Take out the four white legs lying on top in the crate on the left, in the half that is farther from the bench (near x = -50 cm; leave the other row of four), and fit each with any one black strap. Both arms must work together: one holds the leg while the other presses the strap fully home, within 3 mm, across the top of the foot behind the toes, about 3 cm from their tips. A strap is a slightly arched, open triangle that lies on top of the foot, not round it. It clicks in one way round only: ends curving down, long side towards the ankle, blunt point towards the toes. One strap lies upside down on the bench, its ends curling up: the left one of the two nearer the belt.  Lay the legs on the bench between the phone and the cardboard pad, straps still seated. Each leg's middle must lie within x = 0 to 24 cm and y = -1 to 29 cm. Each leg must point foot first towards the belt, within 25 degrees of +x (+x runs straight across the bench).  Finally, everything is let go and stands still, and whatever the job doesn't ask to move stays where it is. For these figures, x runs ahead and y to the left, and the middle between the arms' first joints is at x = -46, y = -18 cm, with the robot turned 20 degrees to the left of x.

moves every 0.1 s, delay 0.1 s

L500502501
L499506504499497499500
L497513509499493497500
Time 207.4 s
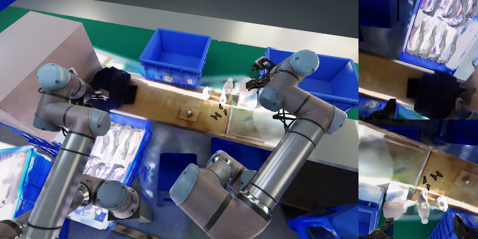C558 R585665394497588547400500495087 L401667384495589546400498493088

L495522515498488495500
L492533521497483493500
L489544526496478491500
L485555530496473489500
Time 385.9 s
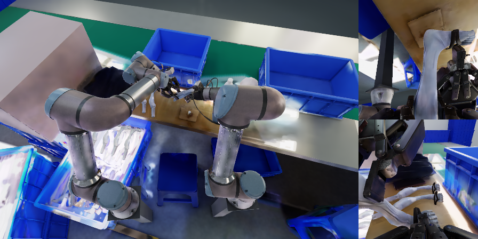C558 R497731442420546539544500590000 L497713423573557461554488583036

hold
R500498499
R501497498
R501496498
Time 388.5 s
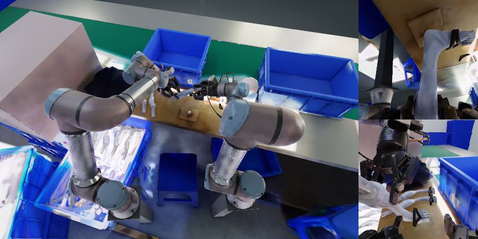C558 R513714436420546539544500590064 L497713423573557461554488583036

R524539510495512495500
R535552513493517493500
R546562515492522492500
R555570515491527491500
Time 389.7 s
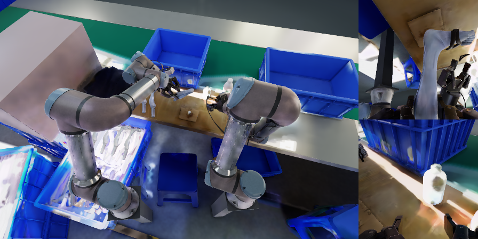C558 R551753440466564569590501544064 L497713423573557461554488583036

R559521484501532500500
R548515485502527500500
R535510488502520500500
R523506491501513500500
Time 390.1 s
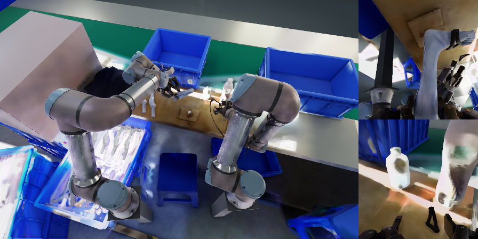C558 R565758436487564576598500517064 L497713423573557461554488583036

R513504494500507500500
R507503497500504500500
R504502498
R502502499
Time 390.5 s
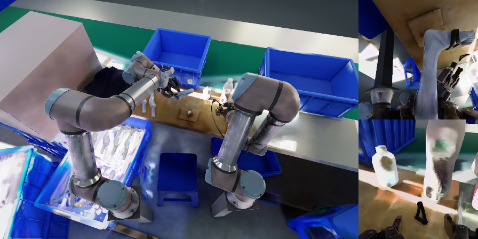C558 R569759434493563578600500509064 L497713423573557461554488583036

R502502499
R501502500
hold
hold
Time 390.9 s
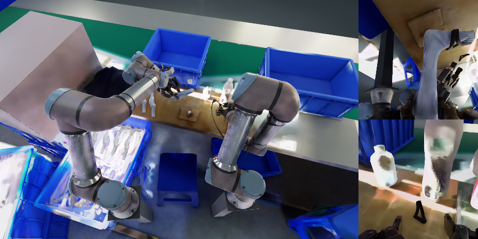C558 R569759434494563578600500508064 L497713423573557461554488583036

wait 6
L499504501502501501490
L494515502508505504490
L487532505516510508490
L478552509526517512490
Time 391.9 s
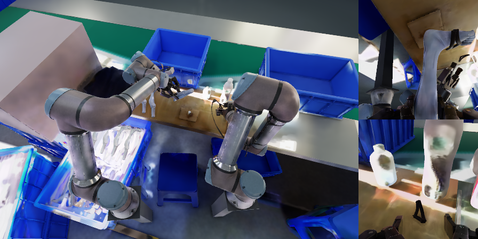C558 R569759434494563577600500508064 L496714423572558462555487583036

L468568515535523516490
L459578523542529520490
L451582532547533524490
L444578540549536527490
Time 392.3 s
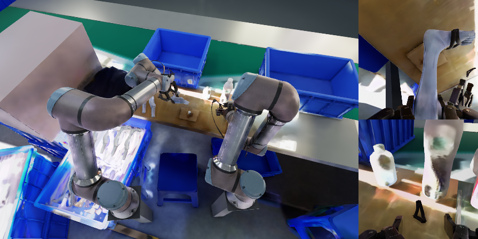C558 R569759434494563577600500508064 L490728426558575468570474566036

L441570546548536529490
L440558548544535530490
L444545546538531529490
L452532541531526526490
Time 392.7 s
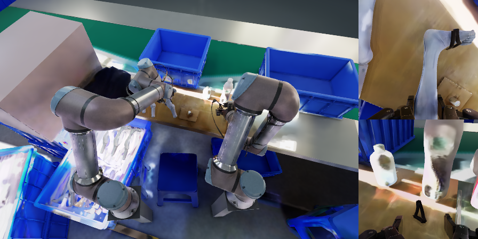C558 R569759434494563577600500508064 L477746437533594490591471530036

L463521531523519520490
L476512521515513513490
L486506512509507508490
L493503506504504504490
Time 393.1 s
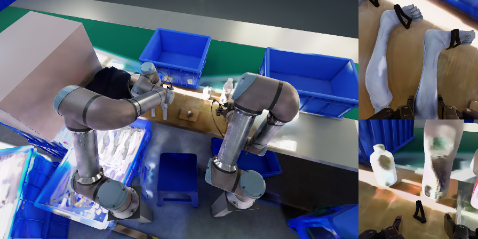C558 R569759434494563577600500508064 L467752445517598507598483508036

L496502503502502502490
L498501501
hold
hold
